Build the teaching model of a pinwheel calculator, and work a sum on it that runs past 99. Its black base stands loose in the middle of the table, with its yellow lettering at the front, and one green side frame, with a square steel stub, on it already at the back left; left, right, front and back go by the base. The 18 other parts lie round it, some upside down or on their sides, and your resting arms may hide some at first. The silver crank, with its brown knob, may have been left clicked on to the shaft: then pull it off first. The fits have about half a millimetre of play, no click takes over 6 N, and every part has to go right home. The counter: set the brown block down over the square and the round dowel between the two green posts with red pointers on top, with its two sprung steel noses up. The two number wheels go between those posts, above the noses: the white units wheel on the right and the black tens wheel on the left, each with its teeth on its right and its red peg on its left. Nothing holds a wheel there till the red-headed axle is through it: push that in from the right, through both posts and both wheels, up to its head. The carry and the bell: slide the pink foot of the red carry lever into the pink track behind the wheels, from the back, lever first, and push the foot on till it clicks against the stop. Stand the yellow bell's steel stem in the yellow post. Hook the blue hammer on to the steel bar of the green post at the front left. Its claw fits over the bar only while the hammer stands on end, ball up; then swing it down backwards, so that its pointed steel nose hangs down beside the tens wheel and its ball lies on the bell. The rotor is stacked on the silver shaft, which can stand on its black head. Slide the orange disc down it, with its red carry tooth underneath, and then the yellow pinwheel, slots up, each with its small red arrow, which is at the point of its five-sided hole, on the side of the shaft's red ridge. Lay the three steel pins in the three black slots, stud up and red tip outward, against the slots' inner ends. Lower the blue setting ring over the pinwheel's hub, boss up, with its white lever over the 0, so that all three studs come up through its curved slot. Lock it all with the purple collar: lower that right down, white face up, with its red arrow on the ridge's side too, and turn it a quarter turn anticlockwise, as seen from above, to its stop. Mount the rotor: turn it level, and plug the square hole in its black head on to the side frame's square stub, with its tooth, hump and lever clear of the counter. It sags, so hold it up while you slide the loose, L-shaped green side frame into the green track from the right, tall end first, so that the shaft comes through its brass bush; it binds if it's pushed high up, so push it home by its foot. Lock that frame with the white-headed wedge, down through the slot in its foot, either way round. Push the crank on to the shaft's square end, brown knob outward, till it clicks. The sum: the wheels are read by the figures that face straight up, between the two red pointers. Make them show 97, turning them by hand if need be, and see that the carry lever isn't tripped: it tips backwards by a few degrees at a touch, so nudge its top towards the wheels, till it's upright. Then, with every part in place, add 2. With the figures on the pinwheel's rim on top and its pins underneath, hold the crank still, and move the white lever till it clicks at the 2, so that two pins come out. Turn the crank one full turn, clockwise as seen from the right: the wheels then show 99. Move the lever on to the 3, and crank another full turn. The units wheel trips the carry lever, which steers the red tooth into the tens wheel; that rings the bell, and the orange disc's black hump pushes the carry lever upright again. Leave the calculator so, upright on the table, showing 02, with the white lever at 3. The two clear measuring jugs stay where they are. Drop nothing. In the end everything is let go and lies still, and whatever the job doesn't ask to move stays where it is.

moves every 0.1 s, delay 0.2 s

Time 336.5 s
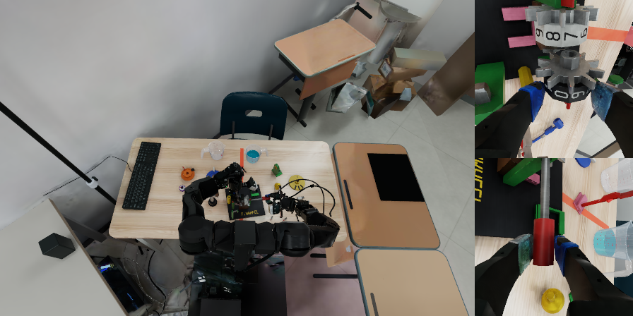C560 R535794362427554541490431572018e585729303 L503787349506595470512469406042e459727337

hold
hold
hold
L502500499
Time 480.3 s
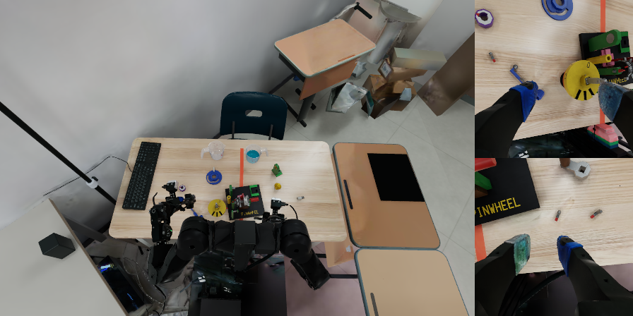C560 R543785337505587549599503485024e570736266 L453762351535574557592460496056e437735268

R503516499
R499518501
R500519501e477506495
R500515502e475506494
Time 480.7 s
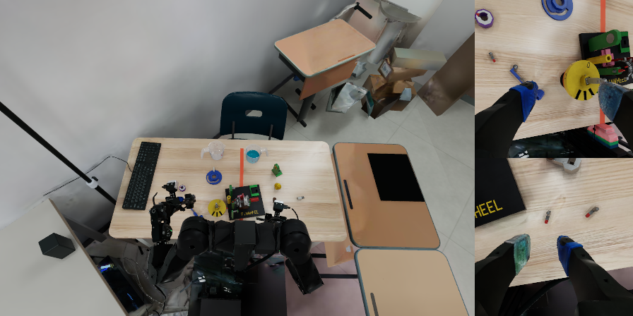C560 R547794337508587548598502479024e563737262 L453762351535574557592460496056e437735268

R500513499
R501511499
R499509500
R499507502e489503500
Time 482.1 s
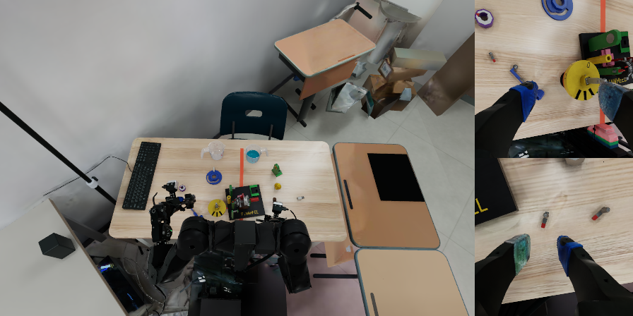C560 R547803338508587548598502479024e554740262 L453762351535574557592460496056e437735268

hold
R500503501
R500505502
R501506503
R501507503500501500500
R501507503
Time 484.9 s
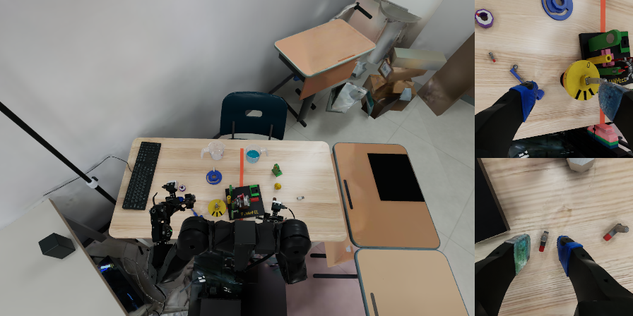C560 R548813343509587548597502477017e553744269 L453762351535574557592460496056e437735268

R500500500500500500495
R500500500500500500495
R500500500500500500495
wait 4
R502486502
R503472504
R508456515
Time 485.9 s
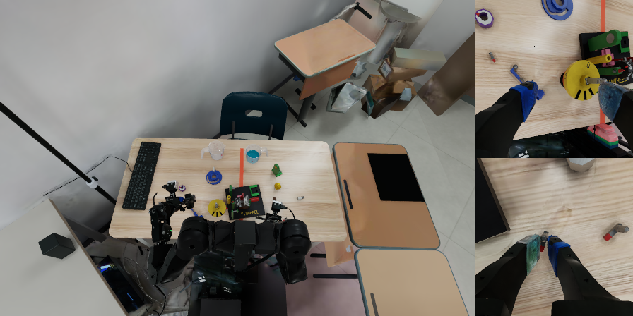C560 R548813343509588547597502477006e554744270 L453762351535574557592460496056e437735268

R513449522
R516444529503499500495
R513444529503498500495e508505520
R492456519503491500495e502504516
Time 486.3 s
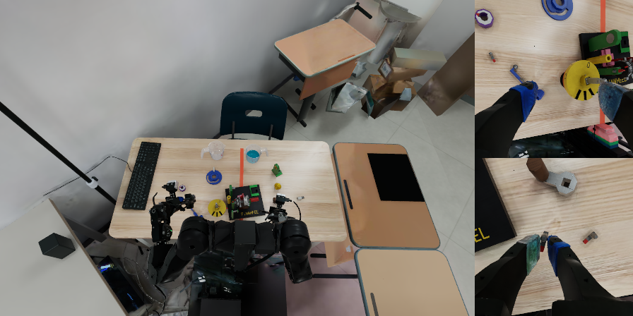C560 R552797348508589546597502478006e559744271 L453762351535574557592460496056e437735268

R472466509503484500495
R460483497500481501495
R464491496501483500495
R470497494500487500495
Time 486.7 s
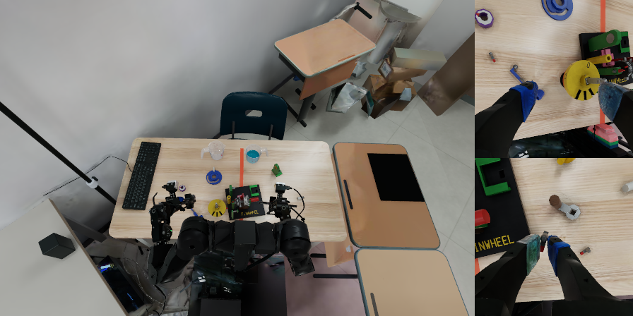C560 R546781354501587548600503492006e561745277 L453762351535574557592460496056e437735268

R469496494501487500495
R465496493501485500495
R467497493500487501494
R468496494500487501495
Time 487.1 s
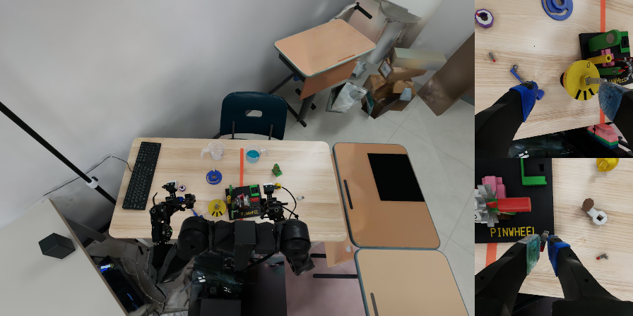C560 R534780352492587548599502512006e561745278 L453762351535574557592460496056e437735268

R465496494500485500495
R468496494500487500494
R469497494501487501495
R466498493500486500494
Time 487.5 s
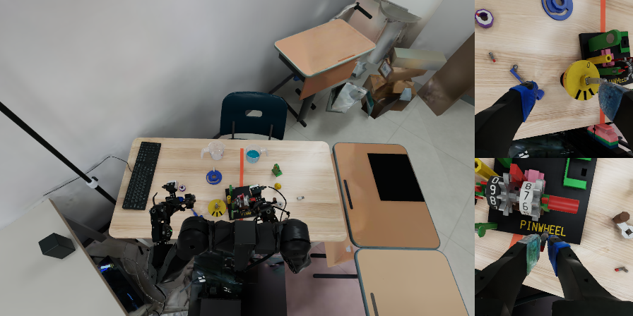C560 R521779350483587546596503529006e559746280 L453762351535574557592460496056e437735268

R469498494500487500494
R468497494500487500494
R467498493500486500494
R468497494500487501494
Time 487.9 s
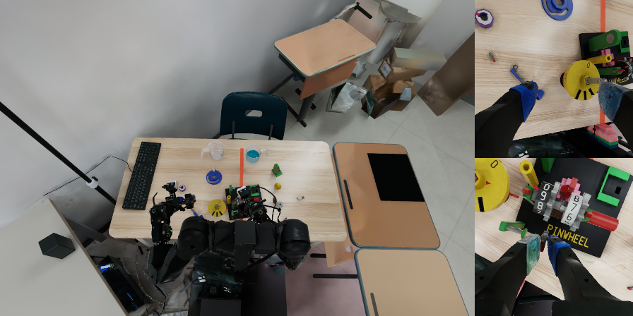C560 R507778347474587542588503548006e555748284 L453762351535574557592460496056e437735268

R470499493500487500494
R466499492500485500494e491502520
R469499493500487500494e493501521
R475510496501490499494
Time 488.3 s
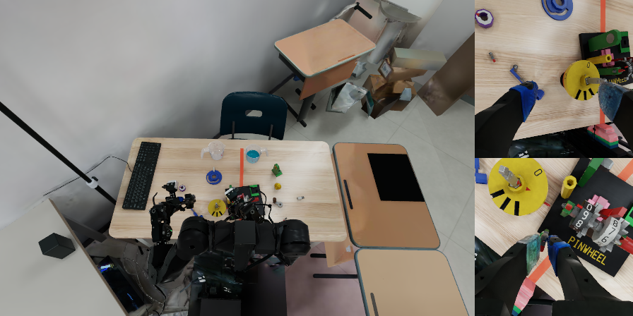C560 R494778344466587537576503564006e550749288 L453762351535574557592460496056e437735268

R478520496500491500494
R481521496499492500494
R489517500500496500495
R493515502e502499511
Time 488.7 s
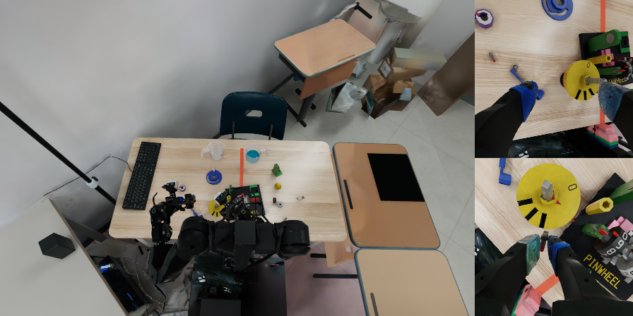C560 R484783342461587532567502575006e548749294 L453762351535574557592460496056e437735268

R496514502e504499512
R500512504
R500508502
R499506502
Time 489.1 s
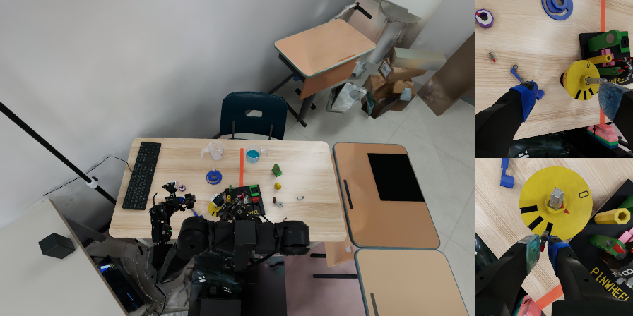C560 R481788343460586531565503576006e548749297 L453762351535574557592460496056e437735268

R498506502
R498507502
R497506502e501499510
R496504502e501498511
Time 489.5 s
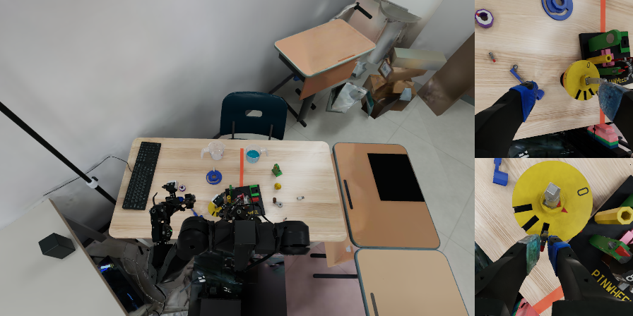C560 R481792343461587531565502576006e548749297 L453762351535574557592460496056e437735268

R499502503
R501502500
hold
hold
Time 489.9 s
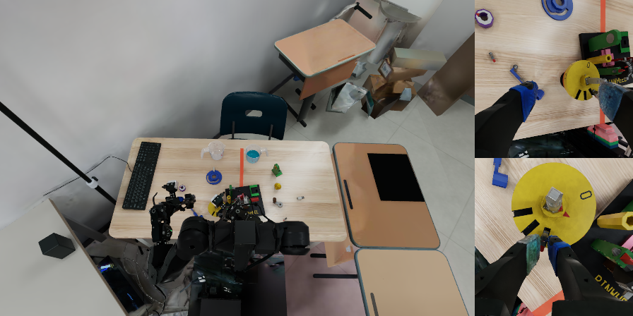C560 R480793344460586531564503576006e549749300 L453762351535574557592460496056e437735268

hold
R499500501500500499494
R498501501499500498494
R499501501
R498499500
R499501500
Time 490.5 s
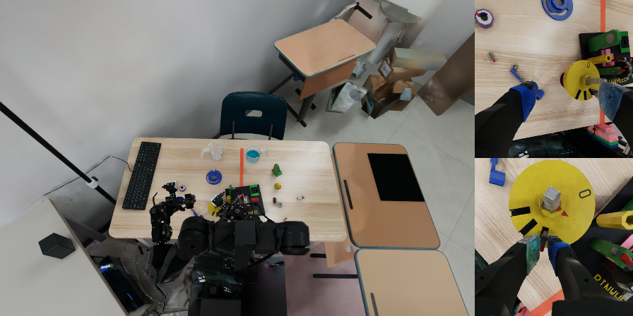C560 R480794344461587530565502576006e548749300 L453762351535574557592460496056e437735268

R499502500
R498503500
R498502500e502498508
R498503499e503498509
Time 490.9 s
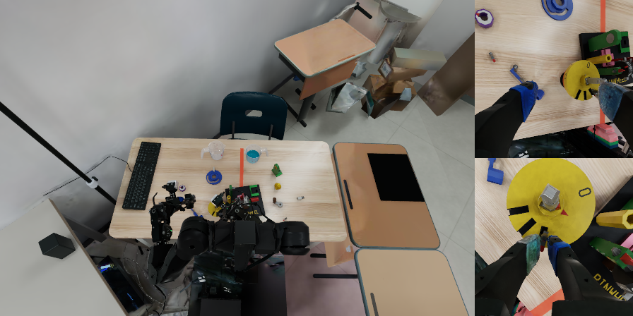C560 R481795344462588530565502576006e548748300 L453762351535574557592460496056e437735268

R500504501
R501504500
R500500500
R500500500
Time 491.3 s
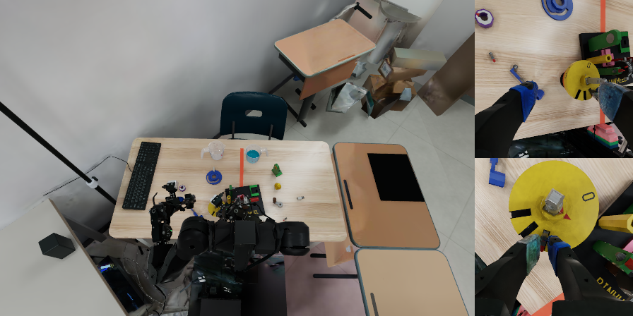C560 R480796344462587530565502576006e549748302 L453762351535574557592460496056e437735268

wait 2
R500496500
R500493500
R500494500
R500497501
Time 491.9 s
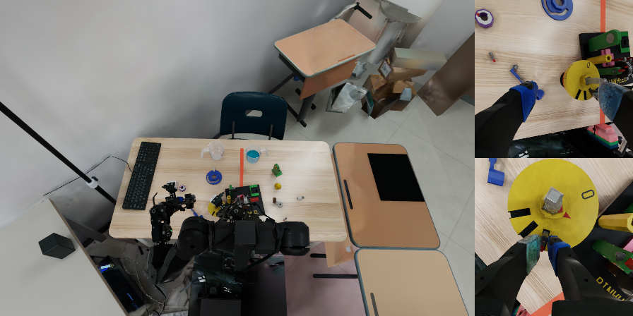C560 R480795344462588530565502576006e549748303 L453762351535574557592460496056e437735268

hold
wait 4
R501498500502500500495
hold
hold
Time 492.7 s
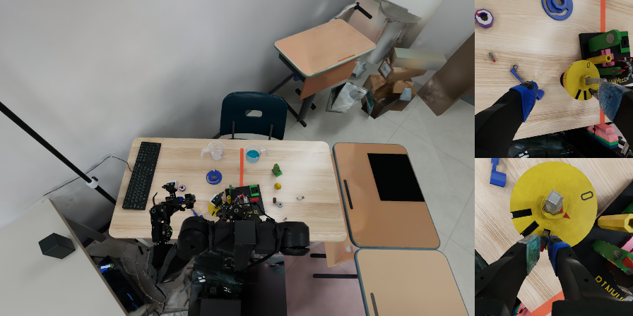C560 R480794344462587530565502576006e549748303 L453762351535574557592460496056e437735268

R500502499
R500504499
R500505499
R500505499
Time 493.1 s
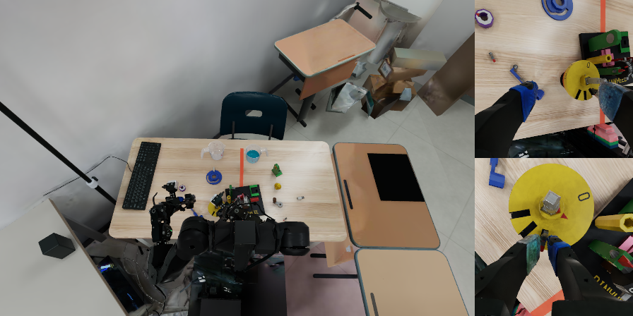C560 R480794345462587531565501576006e549748303 L453762351535574557592460496056e437735268

R500505499e501499505
R499505499e501499506
R500504501
R501504501
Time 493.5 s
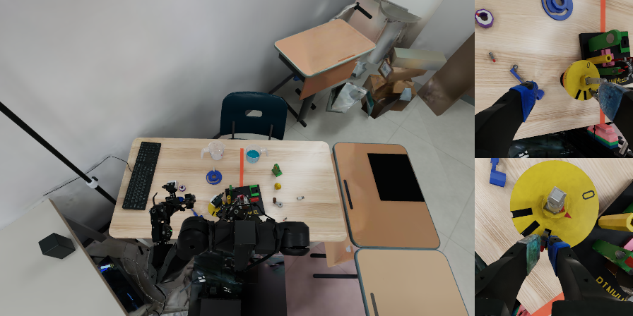C560 R480795344461587531564501577006e549748303 L453762351535574557592460496056e437735268

R500503501
R500502500
hold
hold
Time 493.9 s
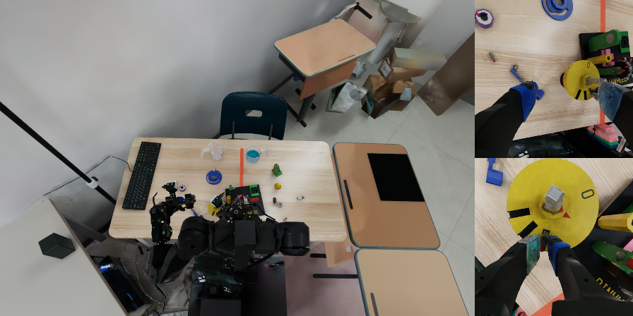C560 R480796344462587531564501576006e550748304 L453762351535574557592460496056e437735268

hold
R498501502
R497501503
R499500503
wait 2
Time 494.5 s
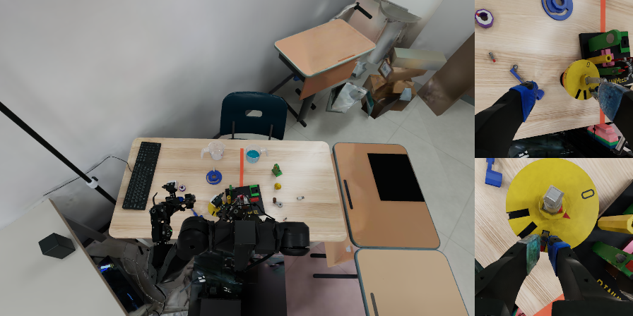C560 R480797345462587531565501576006e549748304 L453762351535574557592460496056e437735268

hold
R500500501500500500514
R500500501500500500512
R500500500500500500508
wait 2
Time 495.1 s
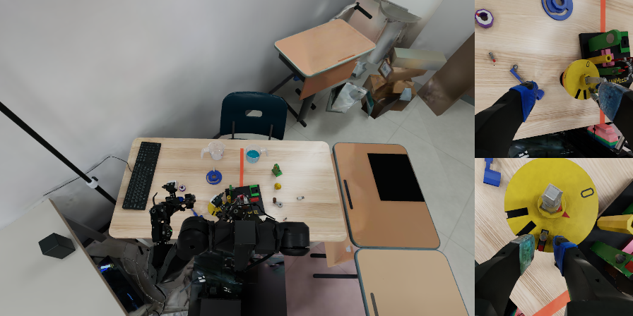C560 R480797345462587531565501576016e549748304 L453762351535574557592460496056e437735268

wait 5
R504488496500500500507
R509476491500500500507
R516465492500504501500
R521460493499507500500
R528472498499511500500
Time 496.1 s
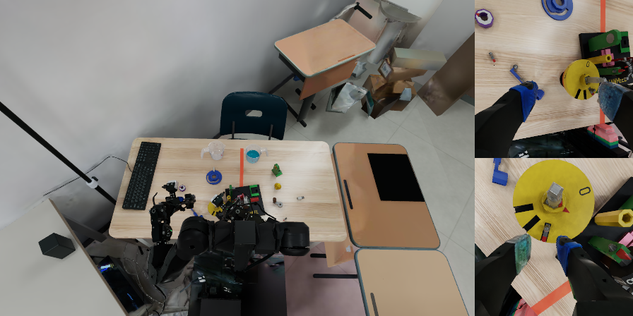C560 R482790343462587531565501576023e552747304 L453762351535574557592460496056e437735268

R533488500499513501500
R532499498498512499500
R532500497497512499500
R534499498497514500500
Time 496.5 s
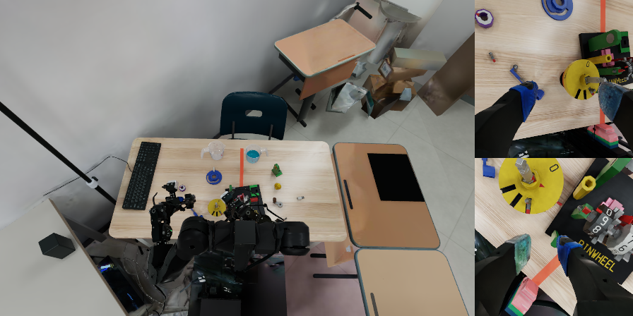C560 R492781342466587534574503567023e558746301 L453762351535574557592460496056e437735268

R532501498497513499500e513498479
R530500497497512499500e510498476
R534500497497514499500
R531501499498512499500
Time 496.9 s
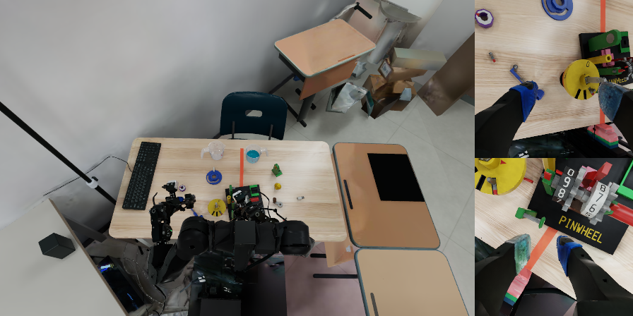C560 R506781341474589537586504551023e566745294 L453762351535574557592460496056e437735268

R531501498498512499500
R535500498498514499500e508494476
R531500498498512499500e503496475
R530500498498512499500
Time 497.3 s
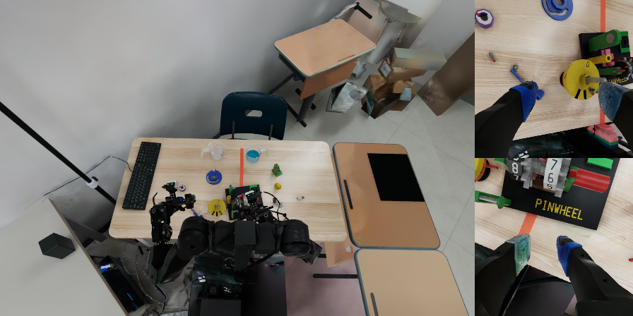C560 R517782341481591538593504537023e570743288 L453762351535574557592460496056e437735268

R534499499498514499500
R530500498498512499500
R530500499498512499500e499495481
R534500498498514500500e496496479
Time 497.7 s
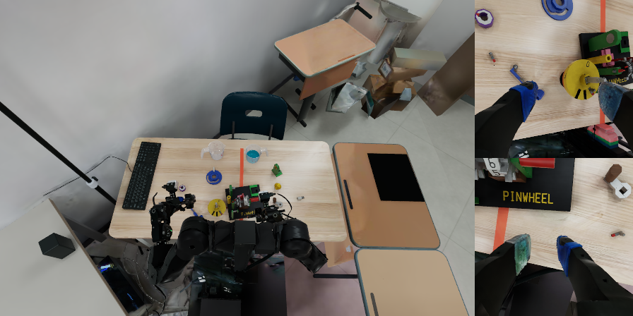C560 R532782340490592537599504517023e573740279 L453762351535574557592460496056e437735268

R529500498498512500500
R529500498498511499500
R534499499498514499500
R531500498498512499500e496498489
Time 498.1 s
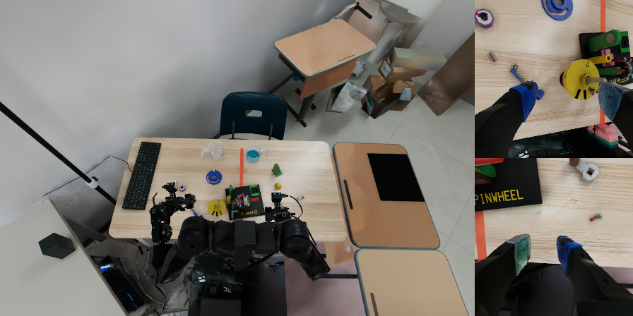C560 R543782340496593536600504501023e573738274 L453762351535574557592460496056e437735268

R530507498498512499500e491501489
R531514496497513499500
R529514497497512499500
R517522498498507500500
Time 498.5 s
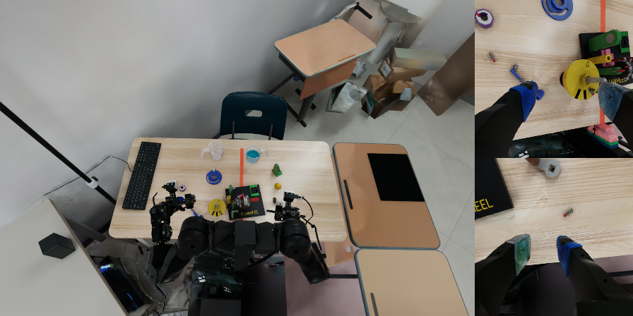C560 R558783339504594534598503481023e572737270 L453762351535574557592460496056e437735268

R508528498499504500500
R504529496498502500500e484508497
R502524497498501500500e486507498
R502516498
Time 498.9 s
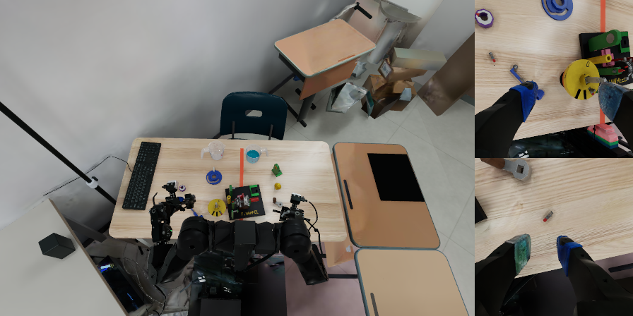C560 R565791339508594532596502472023e570738268 L453762351535574557592460496056e437735268

R502512500
R500511500
R499510500
R499509500
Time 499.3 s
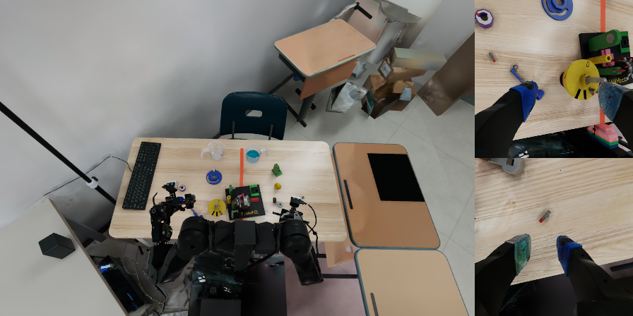C560 R565798338508595531596501471023e566739268 L453762351535574557592460496056e437735268

R499508500
R499509499
R499508501
R499506500
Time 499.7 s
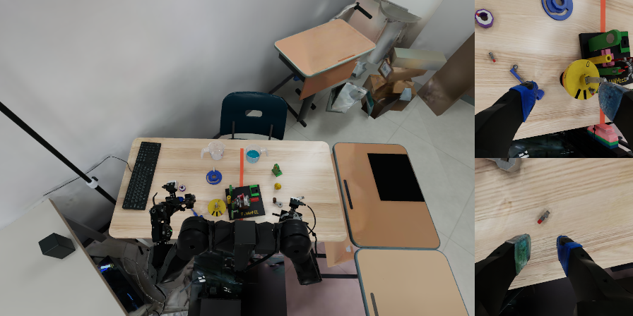C560 R566801338508595531596501471023e566740268 L453762351535574557592460496056e437735268

R498503500
R498501500
R498501500
hold
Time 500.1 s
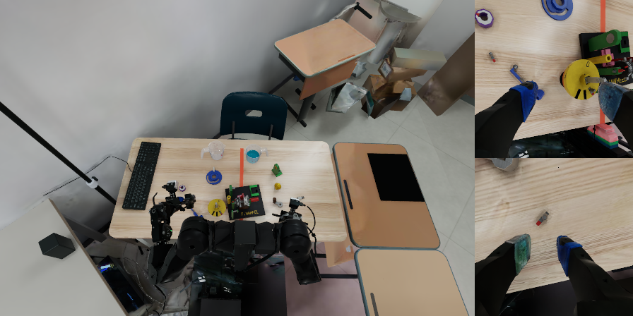C560 R566803338508595531596501471023e565740269 L453762351535574557592460496056e437735268

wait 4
R500503501500504500500
R501506502500508500500
R500505501500506500500
R500505500500505500500
